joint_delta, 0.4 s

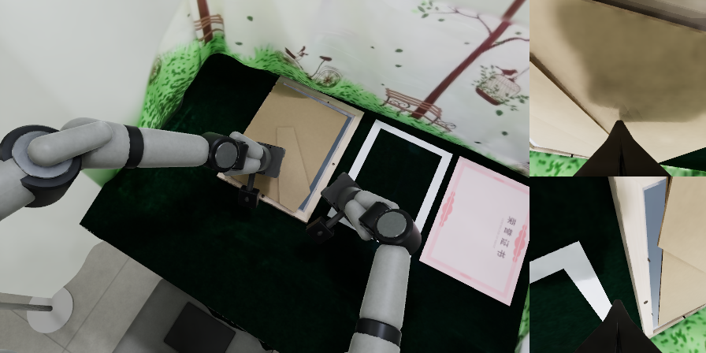R joints -30 31 -23 -76 -83 -55 -32, 552 -171 49, 34 32 -89, 18 90 40, 0. L joints -68 2 -100 -50 -38 -6 -34, 553 13 35, 44 -1 -90, -20 97 -11, 0. Camera 237 -164 871, 31 18 -94, 50 -86 0

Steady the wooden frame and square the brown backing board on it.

R481448478530315500647500 L503498500505498500501500
